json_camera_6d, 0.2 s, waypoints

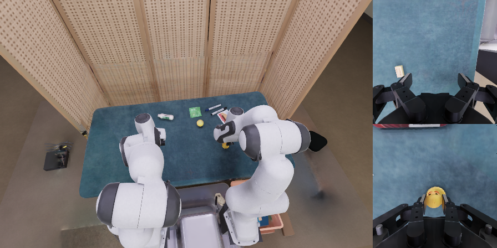R 273 116 1289, 2 56 82, 14 82 -56, 28. L -191 160 1145, 2 57 82, 13 81 -57, 85. Camera 1198, -2 -57 -82
{"right": {"position": [0.273, 0.116, 1.289], "rotation": [0.990, -0.127, 0.059, 0.138, 0.816, -0.562], "gripper": 0.028}, "left": {"position": [-0.191, 0.160, 1.145], "rotation": [0.991, -0.123, 0.059, 0.135, 0.811, -0.570], "gripper": 0.085}}

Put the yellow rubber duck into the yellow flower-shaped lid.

{"right": {"position": [0.269, 0.117, 1.289], "rotation": [0.991, -0.121, 0.052, 0.129, 0.814, -0.566], "gripper": 0.000}, "left": {"position": [-0.191, 0.160, 1.145], "rotation": [0.990, -0.130, 0.062, 0.142, 0.810, -0.569], "gripper": 0.085}}
